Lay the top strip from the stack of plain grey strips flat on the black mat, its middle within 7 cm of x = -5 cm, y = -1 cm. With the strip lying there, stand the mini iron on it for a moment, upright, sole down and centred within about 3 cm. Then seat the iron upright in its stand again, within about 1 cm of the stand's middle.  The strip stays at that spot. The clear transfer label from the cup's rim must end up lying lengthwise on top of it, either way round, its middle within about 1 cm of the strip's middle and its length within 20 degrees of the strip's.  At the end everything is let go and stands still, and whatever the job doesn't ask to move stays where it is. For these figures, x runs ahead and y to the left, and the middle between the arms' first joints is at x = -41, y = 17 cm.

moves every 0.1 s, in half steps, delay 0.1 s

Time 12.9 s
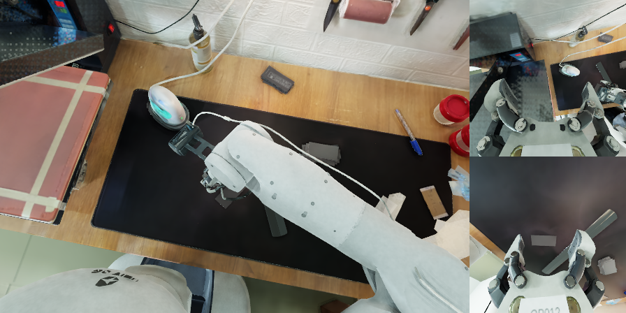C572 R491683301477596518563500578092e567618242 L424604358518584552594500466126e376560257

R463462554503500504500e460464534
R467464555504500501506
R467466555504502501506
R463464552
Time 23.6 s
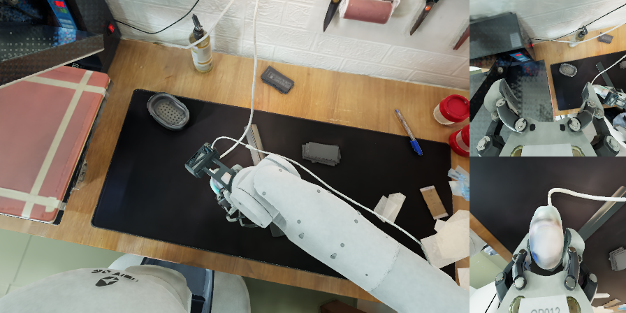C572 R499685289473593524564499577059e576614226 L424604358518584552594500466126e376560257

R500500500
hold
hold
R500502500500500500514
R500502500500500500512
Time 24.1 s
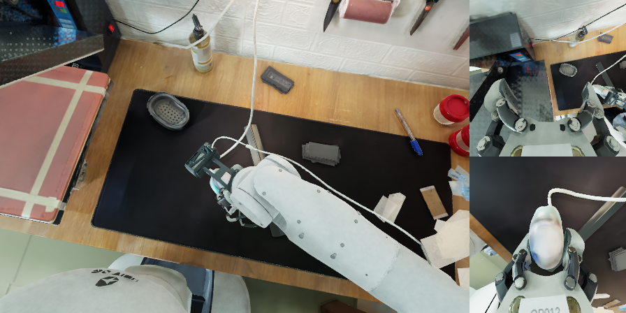C572 R499685289473593524564499577059e576615226 L424604358518584552594500466126e376560257

R500502500500500500510
hold
hold
hold
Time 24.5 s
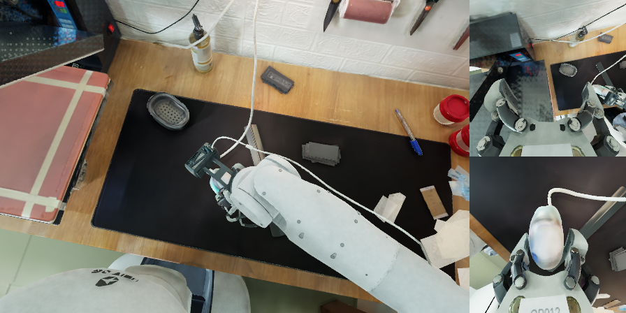C572 R499685289473593524564499577070e576615226 L424604358518584552594500466126e376560257

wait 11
R500500500500500500460
R500500500500500500460
R500500500500500500460
R500500500500500500460
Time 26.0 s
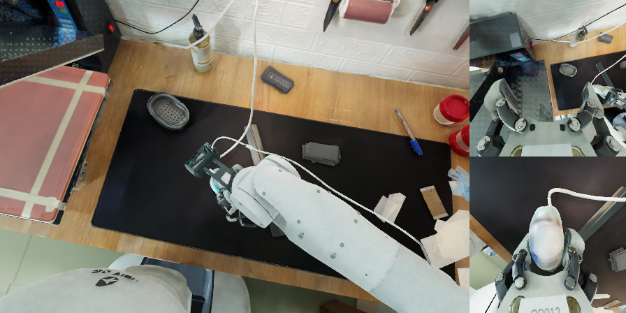C572 R499685289473593524564499577059e576615226 L424604358518584552594500466126e376560257

R500500500500500500460
R500474500
R500448500
R487436522
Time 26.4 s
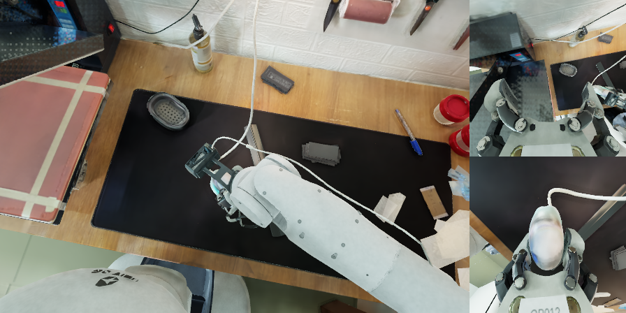C572 R499683288473594522564500577059e576614227 L424604358518584552594500466126e376560257

R475442540
R463464552
R458482560
R456492559
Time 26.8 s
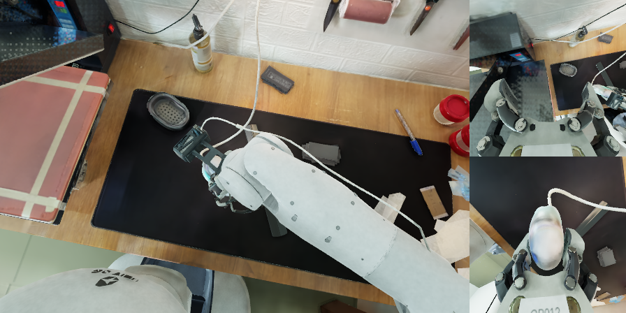C572 R494675296473594523564499577059e571609233 L424604358518584552594500466126e376560257

R456494561
R454494561
R456494559
R454494559e450510551
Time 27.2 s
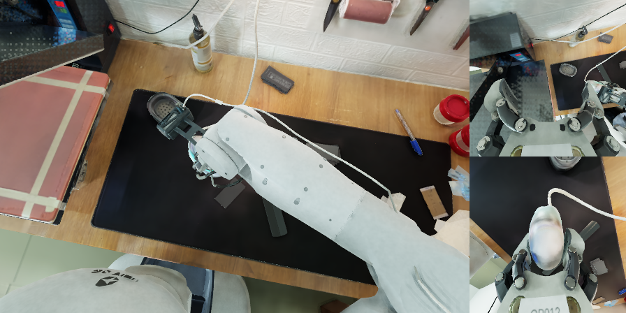C572 R485675307474594523564499577059e562607244 L424604358518584552594500466126e376560257

R454494561500500500490e447512552
R453494557
R454494559
R454494561
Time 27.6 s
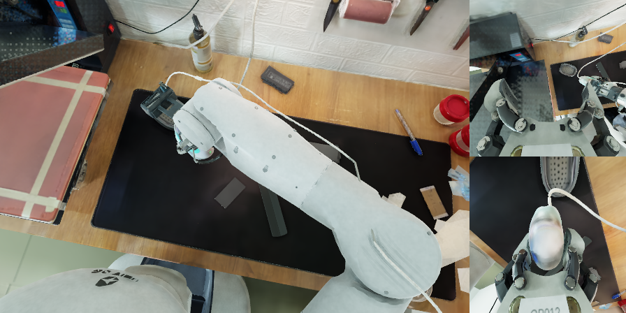C572 R476675319474594523564499577059e551609254 L424604358518584552594500466126e376560257

R456494559
R456494559
R455494557
R459494552
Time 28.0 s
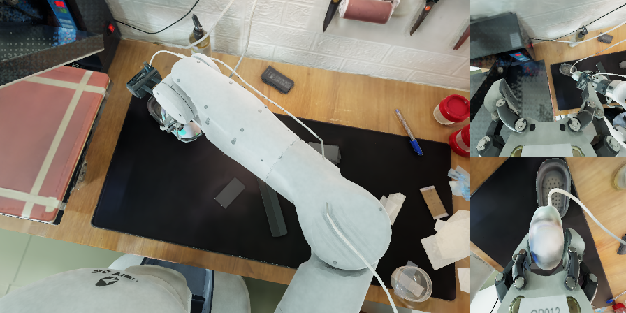C572 R467675330474594523564499577059e539610261 L424604358518584552594500466126e376560257

R473494536
R480498529498502502490
R479502527
R479504525
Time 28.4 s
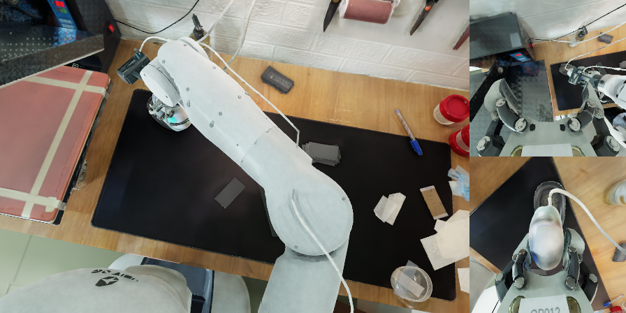C572 R461675337474594522564499577059e529612264 L424604358518584552594500466126e376560257

R483502521
R488500518
R490500514
R494500513
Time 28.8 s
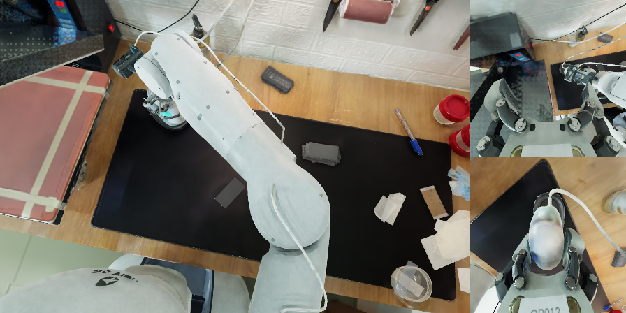C572 R458676341474594522564500576059e523614266 L424604358518584552594500466126e376560257

R493500511
R493500511
R493500511
R495500509e484492500
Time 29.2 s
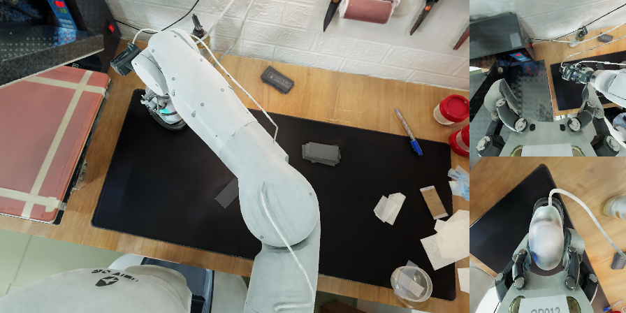C572 R457677343474594522564500576059e520615267 L424604358518584552594500466126e376560257

R499498506e490490499
R503494506
R503492504
R500494502
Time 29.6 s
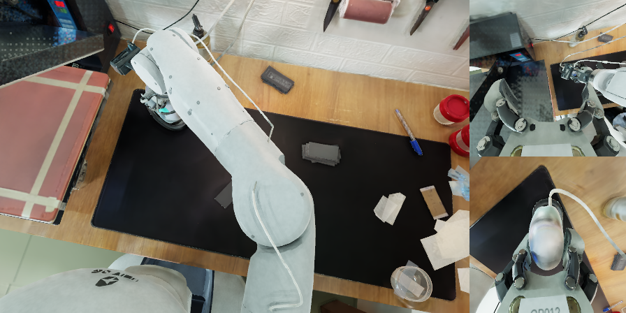C572 R456678343474594522565500576059e518614267 L424604358518584552594500466126e376560257

R500494502
R500496500
hold
hold
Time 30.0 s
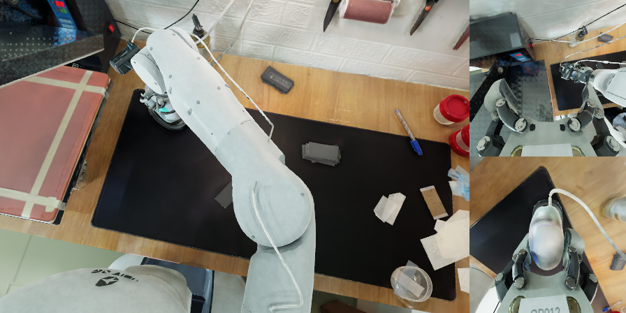C572 R456677344474594522564500576059e518614267 L424604358518584552594500466126e376560257

hold
R498504500
R498508500
R500514500
R502516500
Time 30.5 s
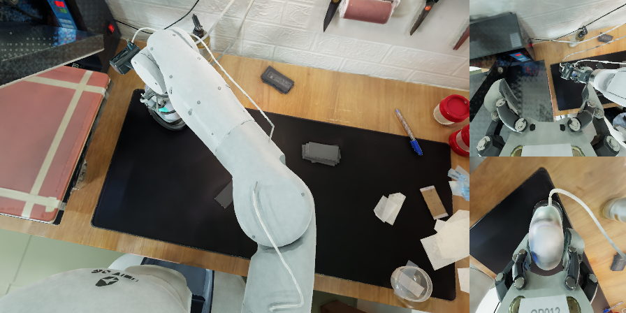C572 R456678344473594523564500576059e518614267 L424604358518584552594500466126e376560257

R502518500
R502518500
R502518500
R502516500
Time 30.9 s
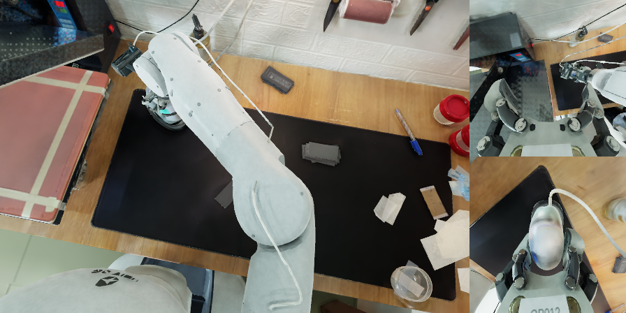C572 R456680344473594523564500577059e518615267 L424604358518584552594500466126e376560257

R502516500
R502516500
R502516498
R502516498
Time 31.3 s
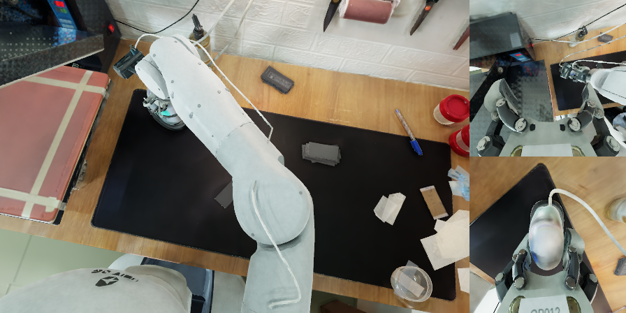C572 R456682344473594523564500577059e518616267 L424604358518584552594500466126e376560257

R502514500
R502514500
R502516500
R504514499
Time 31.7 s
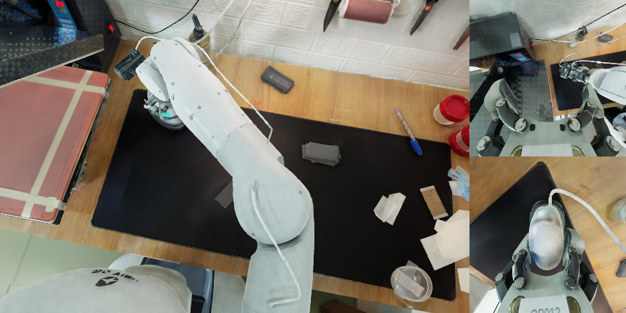C572 R456684344473593523564500577059e518617267 L424604358518584552594500466126e376560257

R504514497
R500500500500500500490
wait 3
R500502500500500500517
R500502500500500500517
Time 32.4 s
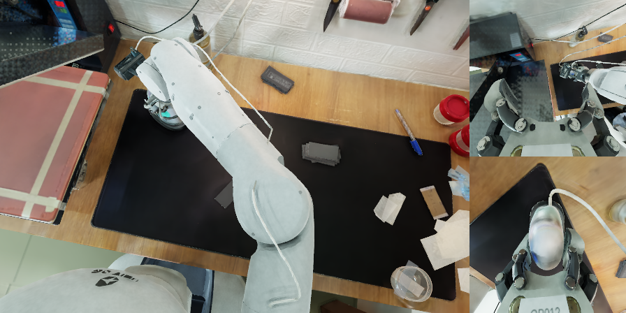C572 R456684344472593523564500577060e518617267 L424604358518584552594500466126e376560257

R500502500500500500514
hold
hold
hold
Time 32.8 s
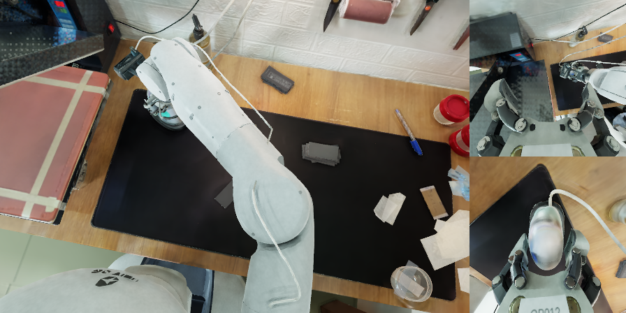C572 R455684344472593523564500577074e519617267 L424604358518584552594500466126e376560257

hold
R509476493500500500514
R514452488500500500514
R518430487500500500512
R516428484500500500505
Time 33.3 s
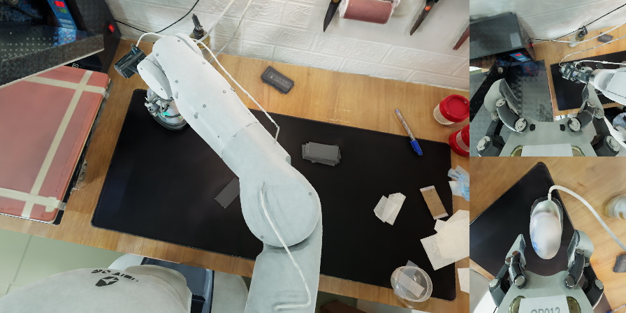C572 R458678343473593523564500576088e521614266 L424604358518584552594500466126e376560257

R518428485
R518428483
R509456491
R500482498
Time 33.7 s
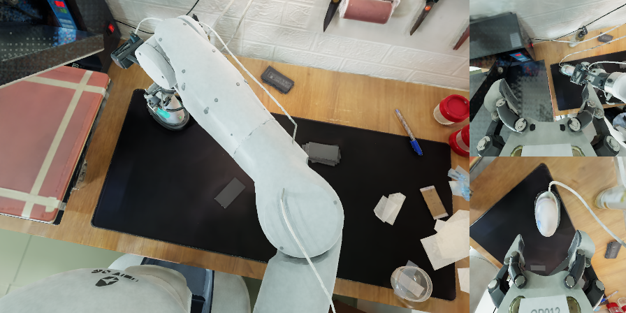C572 R462665340473593523565500576091e526607264 L424604358518584552594500466126e376560257

hold
hold
R502500500502498498500e500498500
R510502503505498493500e502492498
R526506511509496489500e503486494
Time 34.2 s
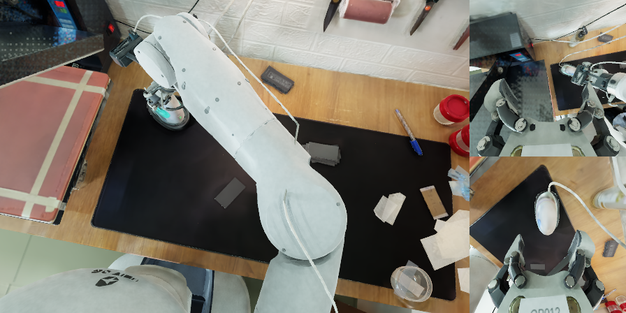C572 R462664340473593524564499577091e526606263 L424604358518584552594500466126e376560257

R543510516512494482500e507478491
R559512520515492476500e509472489
R571514521518490471500e510466485
R588514522518488467500e513462480
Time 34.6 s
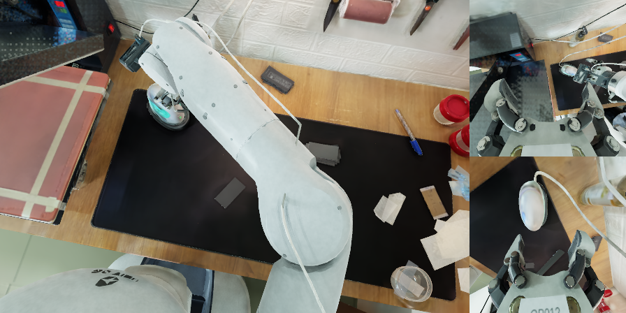C572 R471666343484594532559483579091e527602261 L424604358518584552594500466126e376560257

R605514518515486464500e513458476
R623512515515486462500e514454472
R642512507511488460500e516450468
R657510495506488459500e515448464
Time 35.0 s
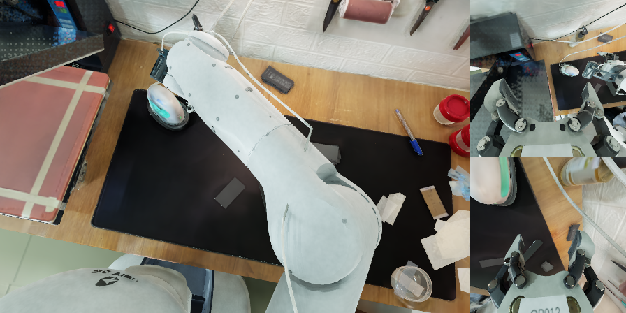C572 R492669347503591542543461581091e530593257 L424604358518584552594500466126e376560257

R671506481501490460500e517448459
R685504465495494462500e516448455
R695500447491496465500e516448451
R700498424485500468500e517450445
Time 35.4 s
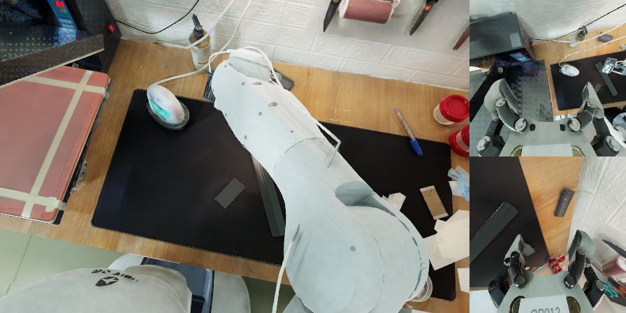C572 R526671343524587543525452584091e533583248 L424604358518584552594500466126e376560257

R698496400480504472500e516452443
R693496379477510479500e516454439
R682496358476514485500e514458438
R664496340477518491500e513460436
